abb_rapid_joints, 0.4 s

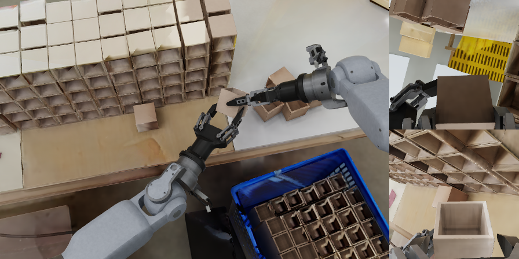R joints -133 -52 56 60 131 -32 -59, 619 -205 175, 22 79 -57, 35 -61 -71, 79. L joints 15 -69 45 -84 114 10 15, 613 -193 170, 72 -69 -5, 65 70 -29, 60. Camera 193 -21 1136, 36 -6 -93, -18 -98 0
T_ROB_R: MoveAbsJ [-132.9,-52.1,56.1,60.4,130.6,-32.4,-59.0], vmax, fine, tool0;
T_ROB_R: g_MoveTo 79.5;
T_ROB_L: MoveAbsJ [14.9,-69.5,45.5,-84.0,114.5,10.0,15.0], vmax, fine, tool0;
T_ROB_L: g_MoveTo 60.0;

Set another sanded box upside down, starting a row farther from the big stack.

T_ROB_R: MoveAbsJ [-129.3,-50.6,51.7,60.1,129.1,-33.1,-63.7], vmax, fine, tool0;
T_ROB_R: g_MoveTo 80.4;
T_ROB_L: g_MoveTo 43.9;
